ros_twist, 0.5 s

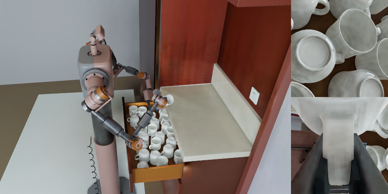R 455 21 303, 30 71 -64, 10 -69 -72, 9. L 413 98 169, 8 -73 -68, -73 -50 46, 78. Camera 111 -1554 1440, 12 82 -56, 99 -14 0

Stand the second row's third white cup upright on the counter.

right_twist: {linear: {x: 0.042, y: 0.023, z: 0.012}, angular: {x: -0.35, y: -0.24, z: 0.12}}
right_gripper: {position: 0.000}
left_twist: {linear: {x: 0.000, y: 0.007, z: -0.012}, angular: {x: 0.11, y: -0.17, z: -0.18}}
left_gripper: {position: 0.078}
